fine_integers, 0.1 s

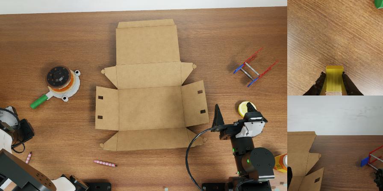R 242 -232 183, 100 7 -5, 7 -100 -4, 94. L 202 465 39, 28 17 -94, 53 -85 1, 19. Camera 17 12 867, 36 3 -93, 0 -100 -3
24249,-23245,18284,-22256,-302,-21043,9400,20151,46537,3931,-28997,-8307,-4912,1899

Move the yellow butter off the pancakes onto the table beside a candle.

24248,-23243,18307,-22247,-303,-21051,9400,19931,45961,2149,-29466,-8083,-4692,1488
